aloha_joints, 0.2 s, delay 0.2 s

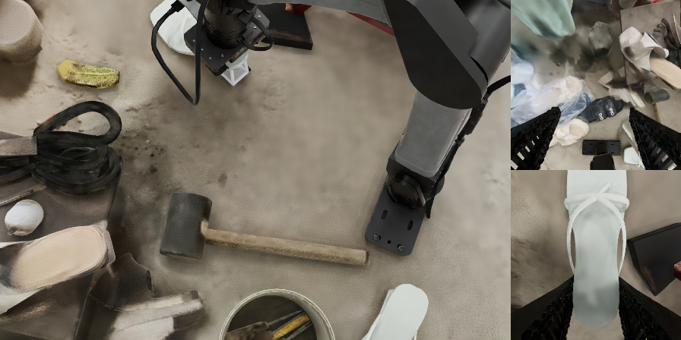R joints -10 100 69 -52 3 12, 327 -299 58, 10 -8 -99, -40 -92 4, 51. L joints 12 76 99 -85 6 10, 268 273 313, 48 0 -88, 1 -100 1, 94. Camera 148 27 761, 9 -24 -97, -92 -40 1
[0.216, 1.325, 1.731, -1.484, 0.110, 0.170, 1.00, -0.178, 1.754, 1.200, -0.903, 0.060, 0.216, 0.54]

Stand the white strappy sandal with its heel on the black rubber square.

[0.216, 1.325, 1.731, -1.484, 0.110, 0.170, 1.00, -0.212, 1.698, 1.166, -0.870, 0.037, 0.167, 0.09]
